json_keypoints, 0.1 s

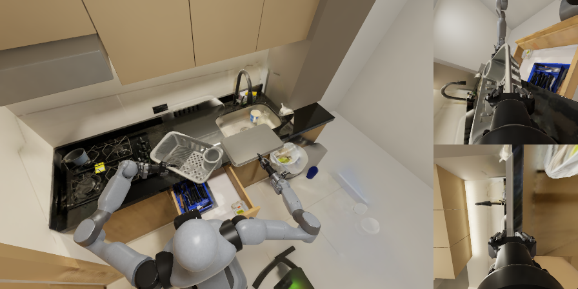R 449 -629 11, 100 6 3, 3 0 -100, 22. L 534 -39 105, -10 -86 -50, -40 49 -77, 33. Camera -142 -11 1185, 55 -26 -80, -42 -91 0
{"right": {"points": [329.3, -636.1, 7.1, 448.4, -628.5, 31.7, 449.6, -628.6, -10.4]}, "left": {"points": [546.1, 64.9, 165.1, 523.5, -25.4, 84.9, 545.0, -51.6, 125.8]}}

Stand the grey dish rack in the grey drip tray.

{"right": {"points": [328.9, -637.1, 6.7, 448.5, -629.4, 18.9, 448.8, -629.5, -1.1]}, "left": {"points": [545.8, 59.9, 162.3, 523.4, -30.4, 82.2, 544.5, -56.1, 122.1]}}
